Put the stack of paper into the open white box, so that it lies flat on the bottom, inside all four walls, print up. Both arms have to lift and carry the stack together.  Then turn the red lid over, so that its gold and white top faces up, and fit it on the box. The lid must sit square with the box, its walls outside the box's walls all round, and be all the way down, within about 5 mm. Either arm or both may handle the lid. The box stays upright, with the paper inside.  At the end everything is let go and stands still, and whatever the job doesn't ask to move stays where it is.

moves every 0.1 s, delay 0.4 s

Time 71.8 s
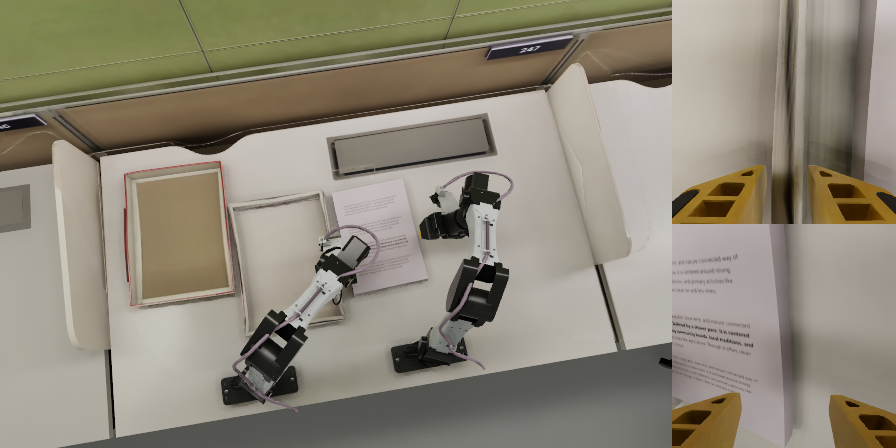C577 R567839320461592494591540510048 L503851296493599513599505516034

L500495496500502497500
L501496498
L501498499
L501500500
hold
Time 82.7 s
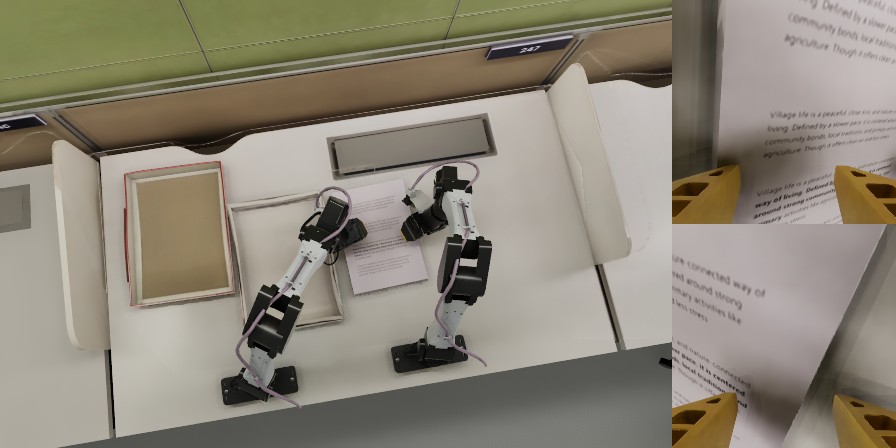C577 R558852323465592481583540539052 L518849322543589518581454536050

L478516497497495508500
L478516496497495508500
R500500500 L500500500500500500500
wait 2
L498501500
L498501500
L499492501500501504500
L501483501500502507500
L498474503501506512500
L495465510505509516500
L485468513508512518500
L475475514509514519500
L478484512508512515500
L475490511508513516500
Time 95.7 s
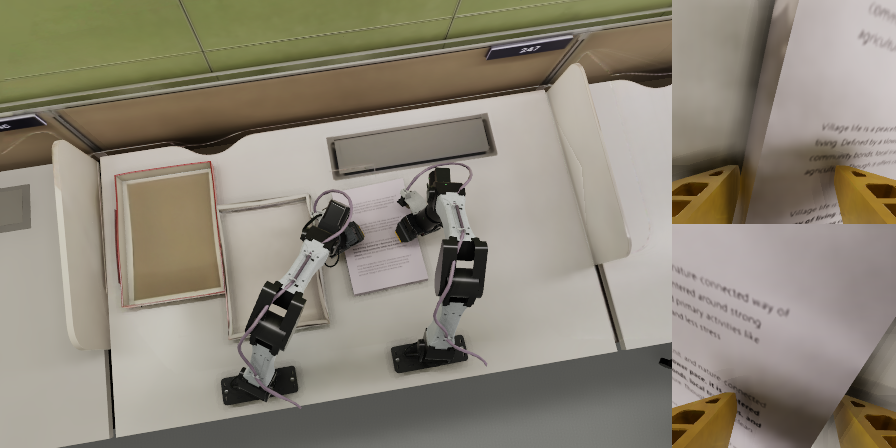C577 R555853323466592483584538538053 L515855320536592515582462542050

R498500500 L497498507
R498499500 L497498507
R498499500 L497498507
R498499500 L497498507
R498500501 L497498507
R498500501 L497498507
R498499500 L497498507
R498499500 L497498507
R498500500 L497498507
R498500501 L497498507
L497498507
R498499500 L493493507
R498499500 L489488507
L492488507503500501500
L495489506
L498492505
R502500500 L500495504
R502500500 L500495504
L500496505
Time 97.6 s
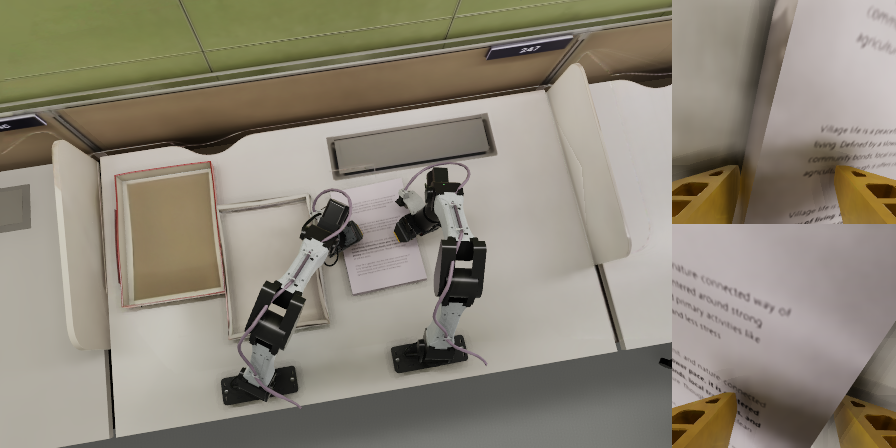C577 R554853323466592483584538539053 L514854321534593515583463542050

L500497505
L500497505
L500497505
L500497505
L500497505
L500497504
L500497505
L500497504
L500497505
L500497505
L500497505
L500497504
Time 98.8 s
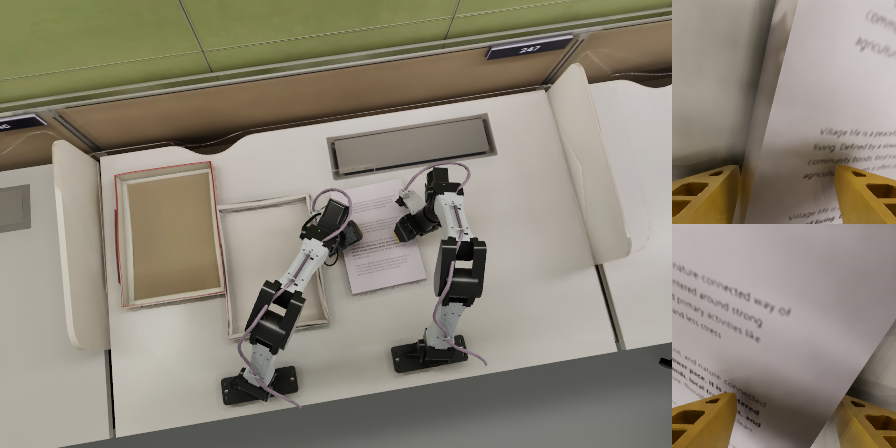C577 R554853323466592483584538539053 L514855321534593515583463542050

L500497505
L500497505
R496500499501500499500 L505496502502501497500
R490500498 L510495500503502495500
R487499497 L513494500503503494500
R484498496499499501500 L516492499503503493500
R481498495498498503500 L519490497502504492500
R479497494498498505500 L521489497502505491500
R476496494498497506500 L524487497502505490500
R474496493498497507500 L527485496503506489500
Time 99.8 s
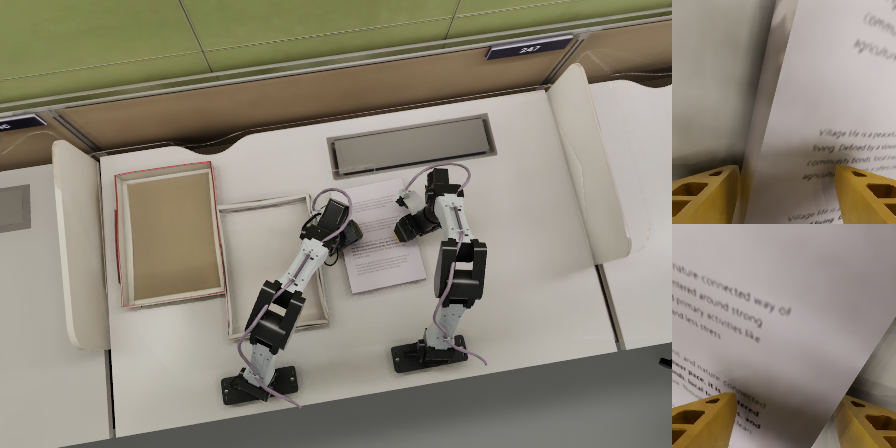C577 R554853323466593485585537539053 L514855322534593516583462542051

R472495493498497507500 L528484496503506489500
R471495493498497508500 L530483496503507488500
R471494493498497508500 L530482497503507488500
R471494493498497508500 L530482497503507488500
R472493494498497508500 L530480498504507488500
R472493495499497508500 L530480498504506488500
R472492495499497508500 L529478499504506488500
R473491496499497508500 L529477499504506488500
R474490496500498507500 L528475500505506488500
R474488497500498507500 L528474500505506488500
R475486497500498507500 L528472500505506488500
R475484498500498507500 L527469501505506488500
R475481498501498507500 L527466501505506488500
R476478498501498507500 L527463501506506488500
R476475498501498507500 L528460501506506488500
R476475498501498507500 L528457500506506488500
R476474498501499507500 L528455499505506488500
R477474499502499507500 L528453498505507488500
R477475500502499507500 L529451498506507487500
R478476500503500507500 L530449497506507486500
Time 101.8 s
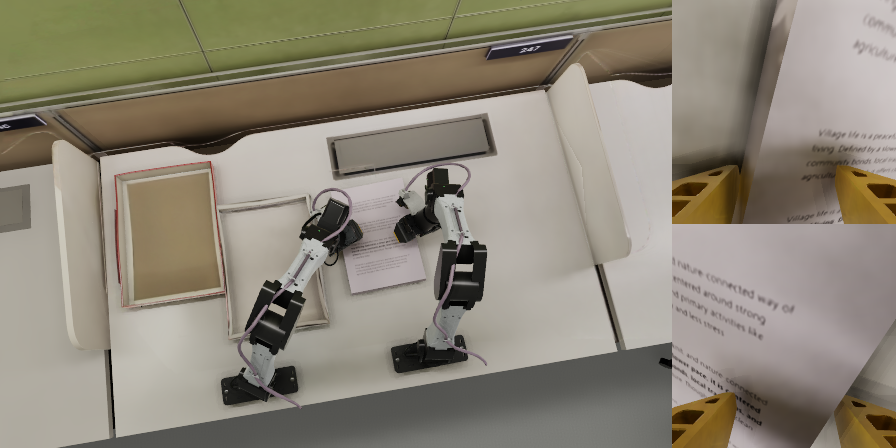C577 R554850322467593484585537538054 L514854322534593516583463542051

R479479499502500506500 L530449496506508486500
R480481497502500506500 L531449496507508486500
R481486496501500506500 L531451495507508486500
R481491494500500506500 L531453494506508486500
R481495494500500506500 L531458493506508486500
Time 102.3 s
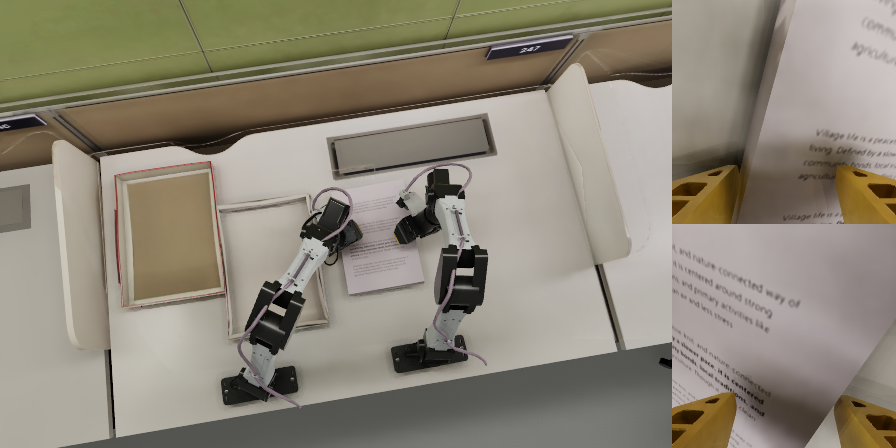C577 R553847321466593484585537538054 L513854321533593515584464542051

R481498496501500506500 L531462493506508486500
R482501497501500506500 L531467492506508486500
R482503497500500506500 L531473491505508486500
R481504497499500507500 L531477490504508486500
R481505497498500507500 L531481490503508487500
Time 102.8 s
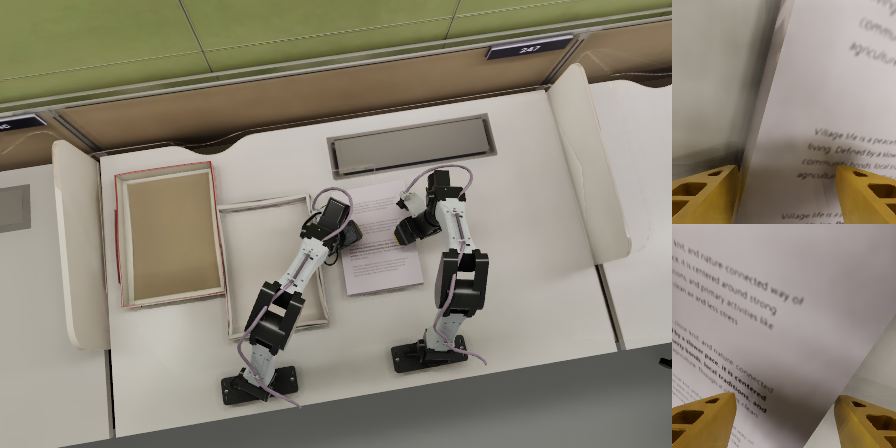C577 R553847320466593485585537537054 L513853321532593515584465541051

R481506496498500507500 L530485490503508487500
R481507496497500507500 L530488489502508487500
R482507495496500507500 L527490487501508489500
R483506495496500506500 L524491486500507490500
R485506496496499505500 L522492486499507491500
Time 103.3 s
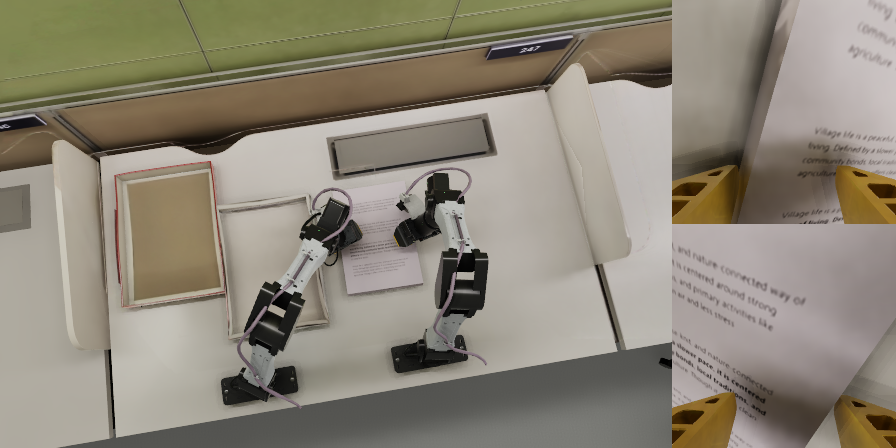C577 R554850320468594488586535538054 L513854322533593518584463540051

R486504496497500504500 L519493486499506491500
R488504497497500504500 L518494486499506492500
R490505497497500503500 L515496486498505493500
R491505497497500502500 L515496486498505493500
R491505497497500502500 L514497486498505494500
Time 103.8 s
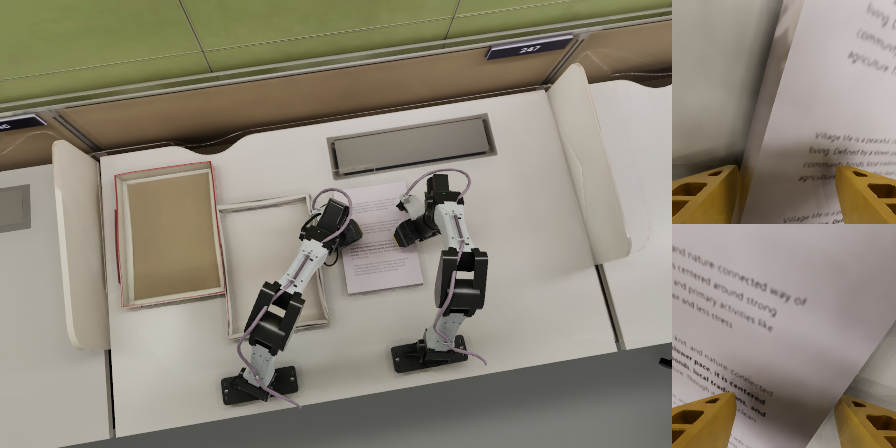C577 R554851320468594488586534538054 L513854323533592519584462540051

R491505497497500502500 L514497486498505494500
R491505497497500502500 L514497486498505494500
R491505497497500502500 L514497486498505494500
R492505497497500502500 L514497486498505494500
R492505497497500502500 L514497486498505494500
R492505497497499502500 L514497486498505494500
R492504497497499502500 L514497486498505494500
R492504497497499502500 L514497486498505494500
R492505497497499502500 L514497486498505494500
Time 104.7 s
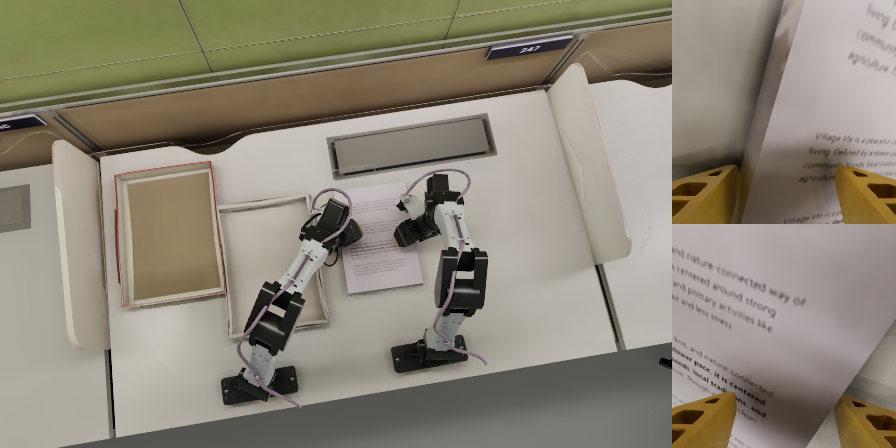C577 R554851320468594488586535537054 L513854323533592519584462540051

R492505497497499502500 L514497486498505494500
R492505497497499502500 L514497486498505494500
R492505497497499502500 L514497486498505494500
R492505497497499502500 L514497486498505494500
R496504499497500502500 L508497489498505495500
R500504500497501502500 L504497492498506495500
R501504501497501502500 L502497493498506495500
R503503501497502502500 L499496495498505496500
R505503502497502502500 L497496497498504497500
R507503503498502501500 L494497499498504498500
R508503503 L493496500498503498500
R507504503 L496497499498503498500
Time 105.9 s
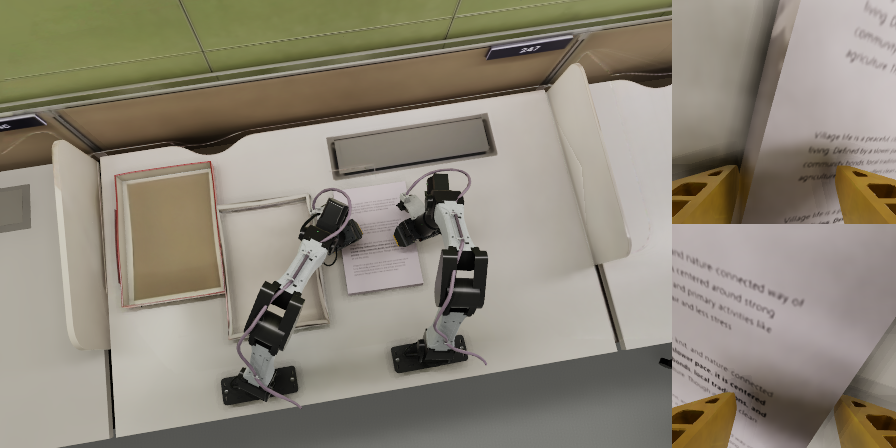C577 R554851320466593487586536535054 L513854323535592518584461537051

R506504502 L498498499
R505505502 L499499499
R503505502 L500499500
R504505502
R504505502 L498498500
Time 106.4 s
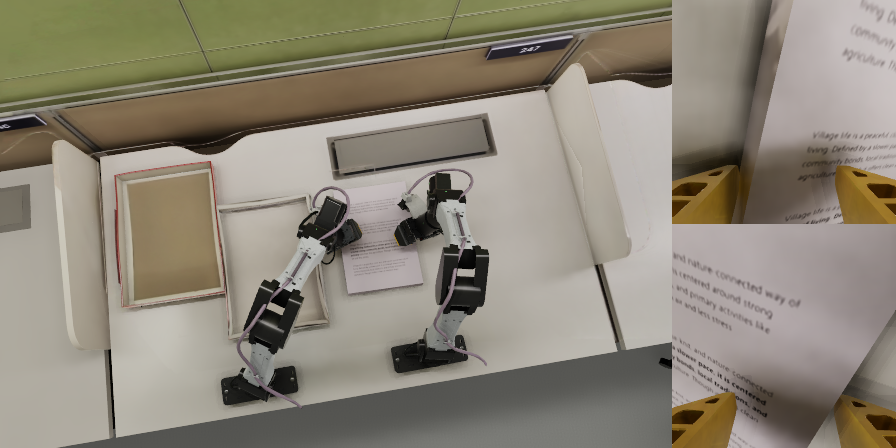C577 R554851320464592486586538534054 L513854323537592515585460535051

R504505502 L498497499
R504505502 L498497499
R504505502 L499497499
R504505502 L500497498
R504505502 L500497498
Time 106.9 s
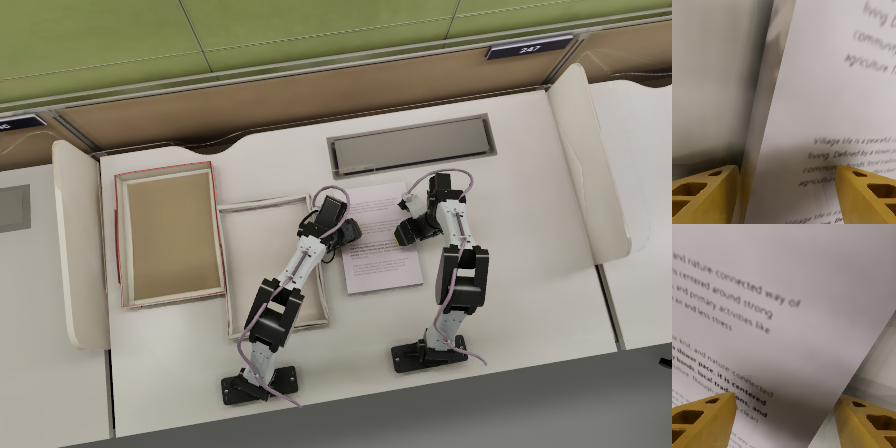C577 R554851320464592486586538534054 L513854323537592515585461535051

R504505502 L500497499
R504505502 L500498499
R504505502 L500498499
R504504502 L500498500
R504504501 L500498500
R504503502 L500498500
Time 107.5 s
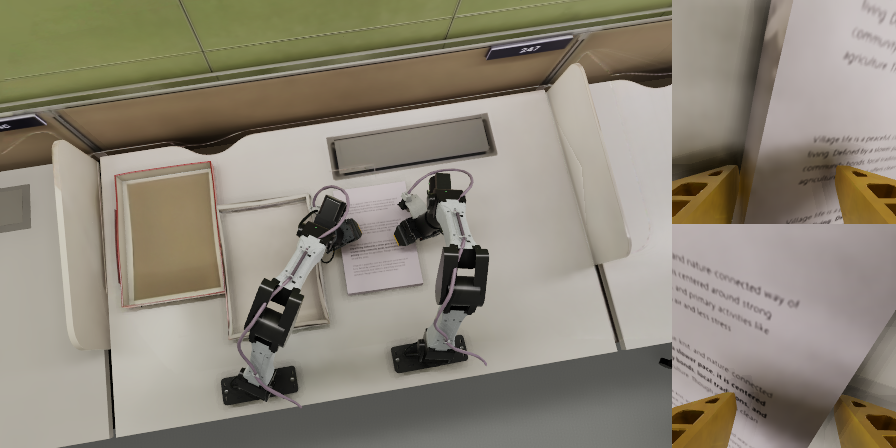C577 R553851320464592486586539533054 L513854323537592514585460535051

R504503501 L500498500
R504503501 L500498500
R504501501
R504500501
R504500501
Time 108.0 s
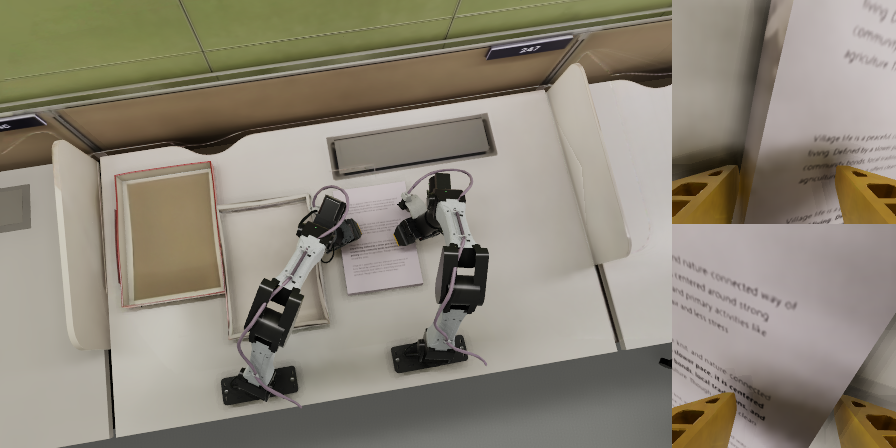C577 R553852320464592485586539533054 L513854323537592514585460535051

R504500501
R504500501
R504500501
R503500501
R503500501
R503500501
R503500501
R497499500500500500500 L505498500
R491499499499500501500 L509498500501501498500
R488499498499499503500 L511497500501501497500
R485498498499499505500 L514495500501502496500
R482496498499499507500 L517493500501502494500
R478495498499499508500 L521490499501503493500
R476494497499499509500 L524488499502504492500
R473493497499499511500 L527486499502504491500
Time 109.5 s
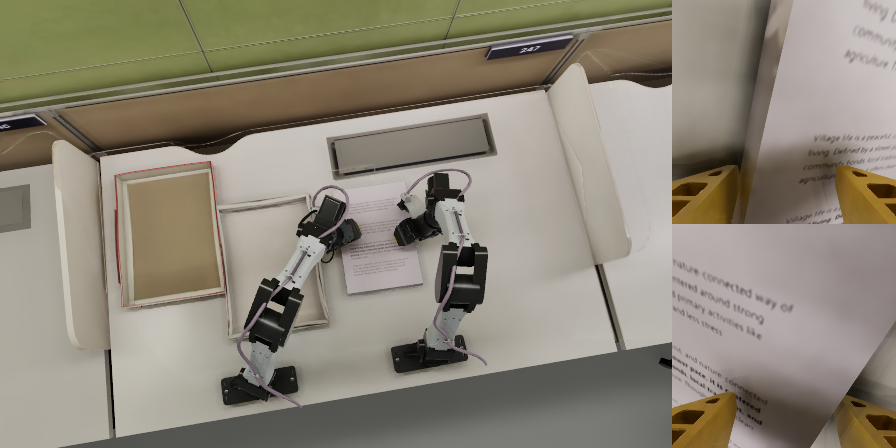C577 R553853320465592485586538533054 L513854323537592514585460535051

R472492497500498512500 L529484499502505490500
R471491497500498513500 L531482500503505489500
R471490498500498513500 L531479500503505489500
R471488498500498513500 L531477501503505489500
R471486499501498513500 L532474501504505488500
R471483500501498513500 L532471502504505488500
R471480500501498513500 L532467502504505488500
R471476501502498513500 L532463503505505488500
R471473502503499513500 L533460503505505488500
R471471503503499513500 L533456504506505487500
R472467504504499513500 L533453505507505487500
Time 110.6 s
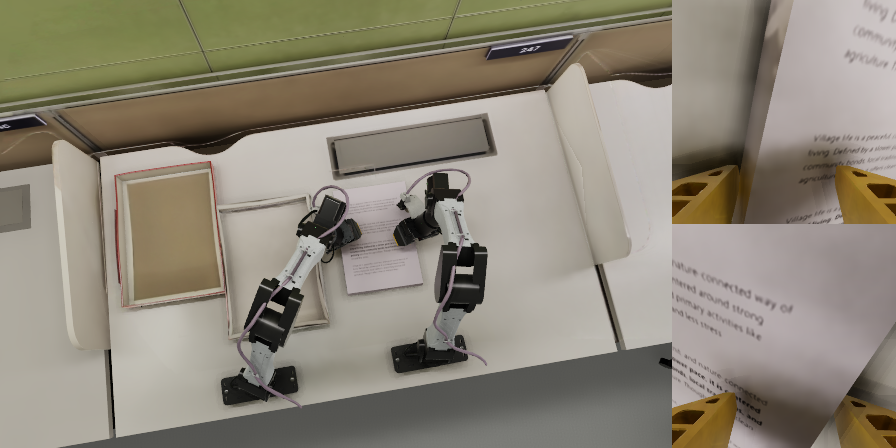C577 R553852320466593484587538533054 L513854322537592514585460535051

R472464504504499513500 L534450506507505487500
R472462504505499513500 L533449505507505487500
R471459504505499513500 L533448505507505487500
R470455504506499514500 L532447504507505487500
R469453505507499514500 L531446504507505487500
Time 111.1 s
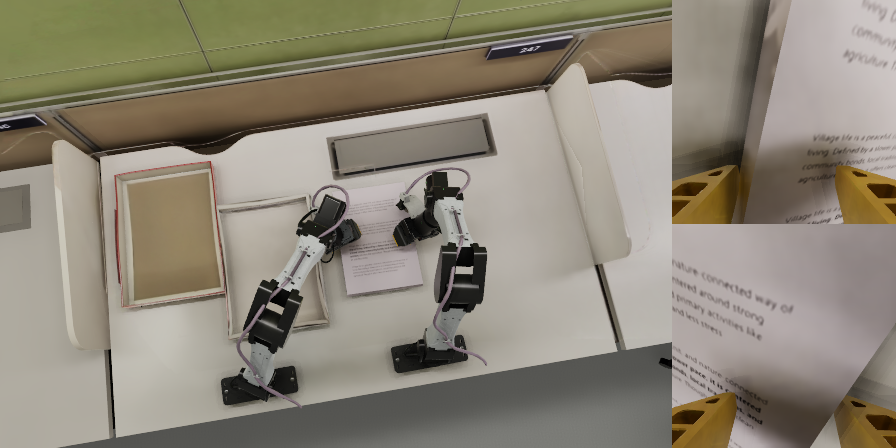C577 R553850319466592481587538532054 L513851322537592512585462536051

R467452504507499514500 L528446504507505487500
R465452503507499514500 L526446503507505487500
R462451501507499514500 L522447502506505486500
R460451500506499514500 L520448502506505486500
R457451498506499514500 L517448501507506486500
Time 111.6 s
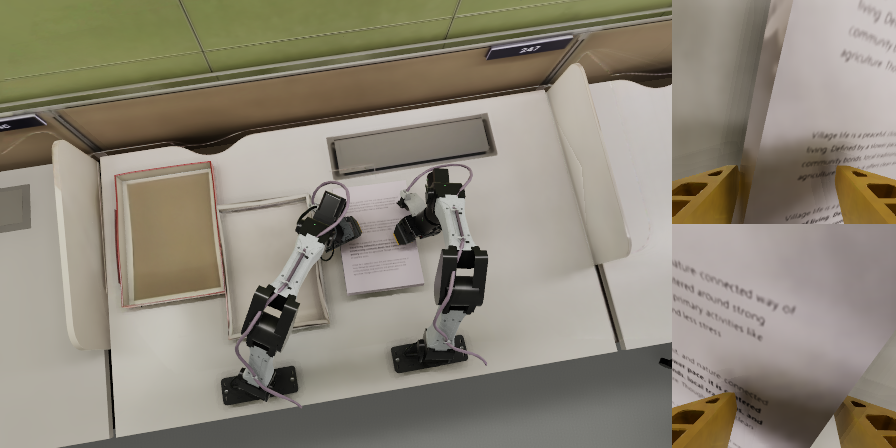C577 R553844319466592480587538532054 L513844322536592512585462536051

R455452497506500515500 L515449500507506486500
R452454495506500515500 L511454496506507487500
R450455494505500515500 L509459494505507487500
R446459492505501516500 L505465492505507487500
R444461491505501516500 L502471490504507487500
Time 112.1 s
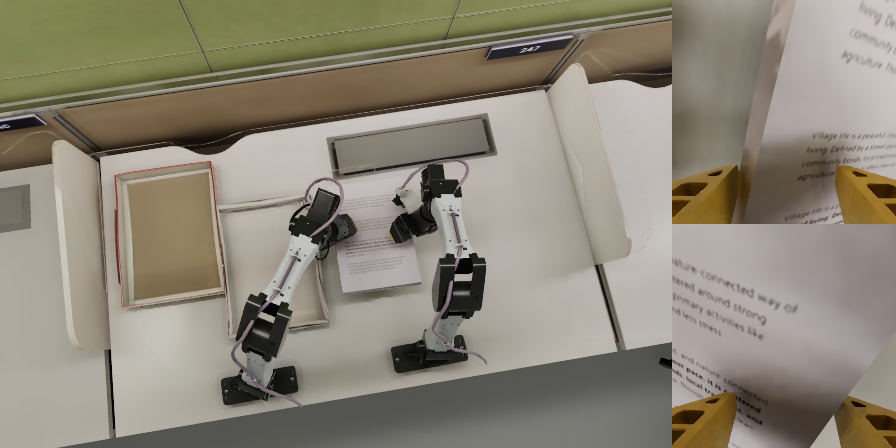C577 R547835318468593481586537534054 L507835321536592513584462538051

R440465488504501517500 L498478485502508487500
R438469485503500517500 L496485481500509488500
R438472482501500517500 L495490479500509488500
R439473479500500517500 L496491480501509488500
R439472479500501517500 L496490481501509488500
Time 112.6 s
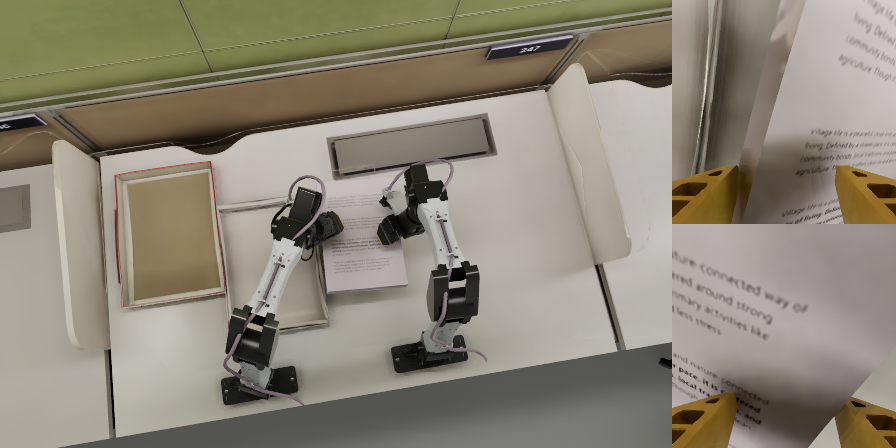C577 R538831316469593482587535535054 L498827321537591518583459537051

R439471479500501517500 L496489482501509488500
R439470478500501517500 L496490482501508487500
R440470477499500517500 L496491482501508487500
R440469477499500517500 L496492483501508487500
R440469478499499517500 L496492484502508487500
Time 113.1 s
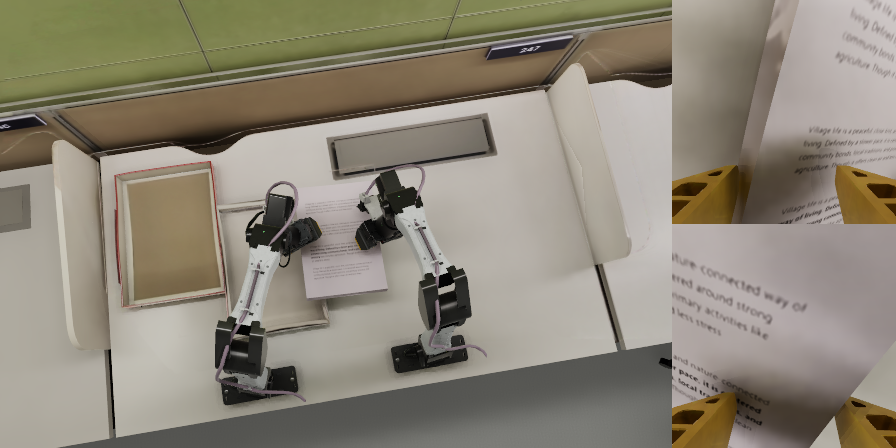C577 R522831313470594483586534536054 L482828316536592517584460538051

R440468480499499518500 L496492485502508487500
R439468481499499518500 L496492484502508487500
R438468483499499517500 L496492485502508487500
R438468484499499517500 L496493486503508487500
R438470485499499516500 L495494487503507487500
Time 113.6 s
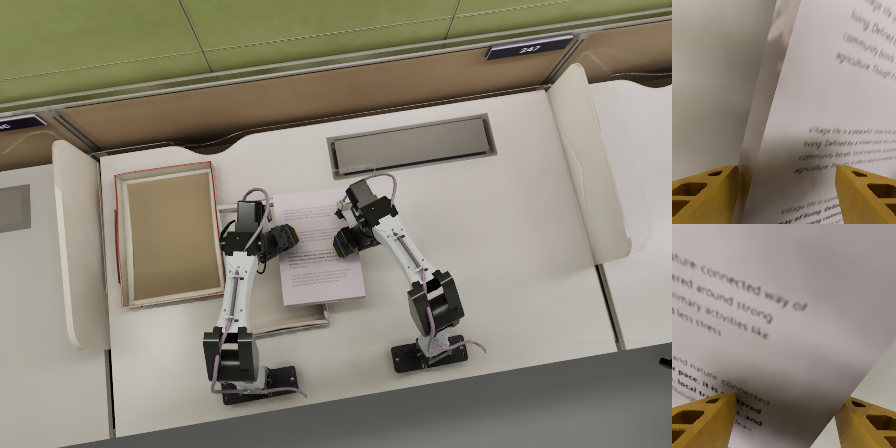C577 R508831307470594483587534536054 L468828312536592517583460539051

R438471484499499516500 L496494487503507486500
R440473484498499515500 L497496487503507486500
R441474485499498515500 L499498488503507486500
R445476486499498515500 L502503490502507486500
R447478487499498515500 L505507490501506486500
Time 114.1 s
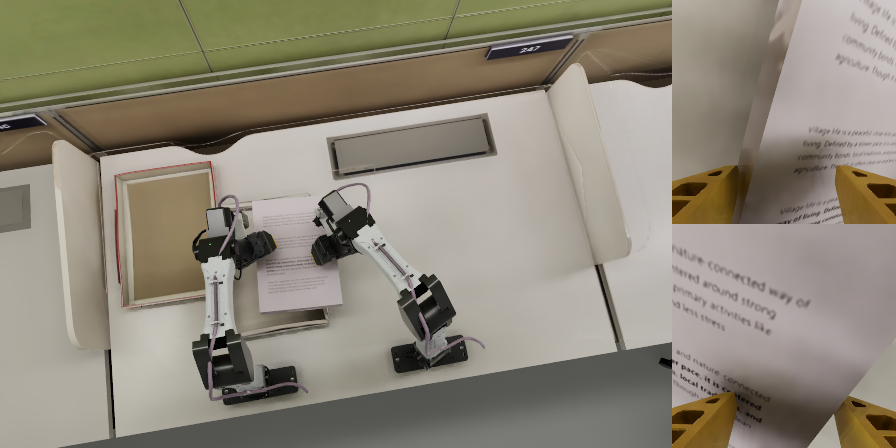C577 R495830303469593483586535536054 L455827308536592517583460539051

R452481488499498514500 L509513492501506486500
R455483489500498514500 L511518493500506485500
R461487490500498514500 L516521496500505485500
R465489490499497514500 L519523498500505485500
R471492489498496513500 L524524498500505485500
